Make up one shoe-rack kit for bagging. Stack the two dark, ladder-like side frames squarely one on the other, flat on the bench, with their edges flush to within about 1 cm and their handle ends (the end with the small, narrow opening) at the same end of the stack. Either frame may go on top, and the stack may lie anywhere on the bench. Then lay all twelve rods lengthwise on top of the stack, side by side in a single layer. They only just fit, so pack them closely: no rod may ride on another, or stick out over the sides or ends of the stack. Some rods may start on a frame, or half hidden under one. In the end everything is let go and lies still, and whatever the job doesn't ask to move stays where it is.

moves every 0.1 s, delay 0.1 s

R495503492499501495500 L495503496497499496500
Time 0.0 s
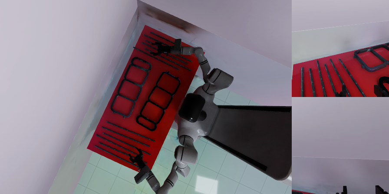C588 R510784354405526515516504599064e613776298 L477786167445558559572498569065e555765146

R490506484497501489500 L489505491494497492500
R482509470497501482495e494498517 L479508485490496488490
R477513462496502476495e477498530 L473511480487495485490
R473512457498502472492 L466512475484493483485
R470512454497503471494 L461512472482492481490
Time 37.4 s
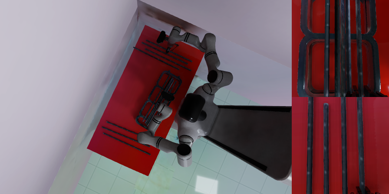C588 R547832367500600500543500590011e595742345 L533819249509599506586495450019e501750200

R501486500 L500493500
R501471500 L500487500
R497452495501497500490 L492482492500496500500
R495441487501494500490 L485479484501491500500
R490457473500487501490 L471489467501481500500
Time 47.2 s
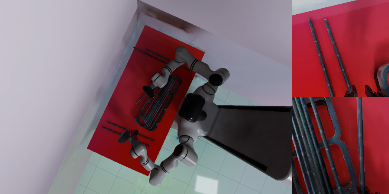C588 R517810285500600500428500570011e552740322 L472811194485598514562498579024e515748144

R488507452500482500490 L472501470499479500500e498501503
R491509463500489501490 L479500480499486501500e497502504
R496506482500495500490 L490501493500494500500
R499502493 L497500499
hold
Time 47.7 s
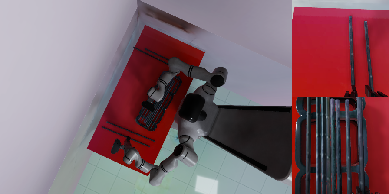C588 R512813267500600500414500551011e544739308 L461811182482598508538500593024e514748144

hold
hold
R500507499 L498513501
R500514500 L497527501
R501514501 L499541500
R501511500 L501548498
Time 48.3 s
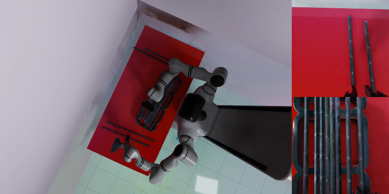C588 R512817267500600500414500551011e544740307 L459818183480598509539500592024e515750146

R503507498 L503537498
R505504498 L504524498
R505501497 L503514497500499500495
R506500497e498495502 L504509496499499499495
R504500499501500500514e498495502 L503505495499499499478
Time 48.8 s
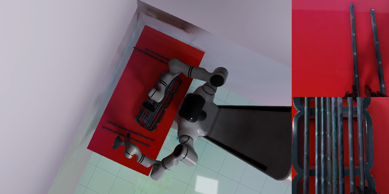C588 R514819266500600500414500551011e545742307 L459831184481598509539500592022e519756148

R499499500500500501507 L502503497500500500480
L502502498500500500491
L503503497500499499491
L503503497500499499491
L502502497
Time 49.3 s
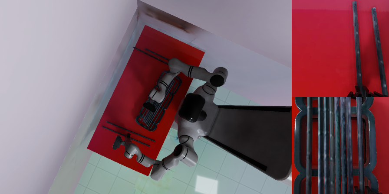C588 R514819265500600500414500551018e545741308 L459832183481598508539500592011e519756148

R500493501 L502488498
R500486501 L502474498
R504480509500504500500 L503455502499503500491
R507476518501509500500 L506443507500506501491
R514486538501518499500 L513456516501512501491e492490498
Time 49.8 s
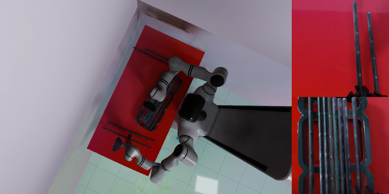C588 R515813267499600500416500555018e546739311 L462819183482598508540499592011e517752146

R519496552500525499500 L523475521500517500491e497498501
R524501562501529499500 L534490530501522499491
R524501562500530500500 L537496533502525500491
R524501563500531500504 L543500535502527499491
R525501564501531499500 L548502535501528498491
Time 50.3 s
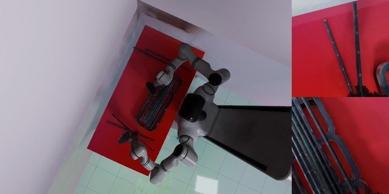C588 R525811294499600499452500588018e561741330 L477809197486598516571498571011e516751146

R526501563501530499500 L549501537501529498491
R526501562500531499500 L546500539501529499491
R526501562500531499500 L545499540501530499491
R526501562500531499500 L546498540501530499491
R525501557500530499505 L546498540501530499491
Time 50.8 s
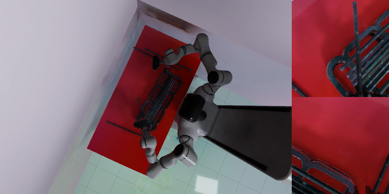C588 R537811326499600500506500600021e584740344 L503810215500598520596494526011e512754154

R524501553500528499505 L546499540501531499491
R518500539500520500500 L546498541501531499491
R513500528500514500500e514501501 L547498541501530499491
R506500513500507500500e505503499 L545500539500528499491e485495555
R503501503 L543501536500527499491e490492555
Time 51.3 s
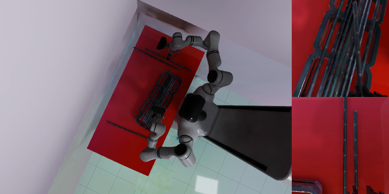C588 R546810347499600500543500590025e597738347 L528811234514598516596491473011e505757176

R500501498 L534503530501520500491
L528506524501513500491
L514504514501506500491
L504500506
L499499502
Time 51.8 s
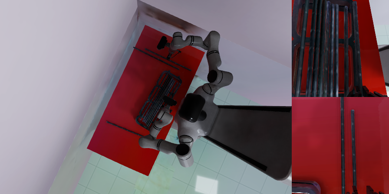C588 R546811347500600500544500590025e598738347 L541813245519597513586490450011e504756193

hold
hold
hold
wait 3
R499514501 L500507500
R498528502 L500515500
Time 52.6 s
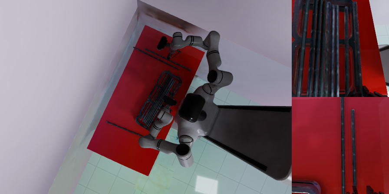C588 R546812347500600500544500590025e598739347 L541813245518597513586491450011e504756193

R499541501 L500515498
R498546501 L501511498
R499536499 L499507500
R499523498 L496504501e496496499
R499512499500500500493 L495502501e494494500
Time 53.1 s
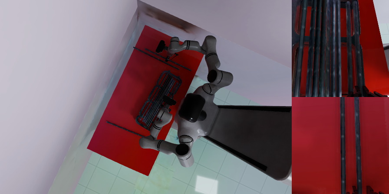C588 R545830348500600500544500590025e597747343 L541818246518597513586491450011e505758191

R501506500500500500493 L494501501
R500502501500500500476 L496501501499501501514
R501501501500500500480 L498500500499500501508
R500501500500500500490 L500500499500500500505
R500501500500500500489
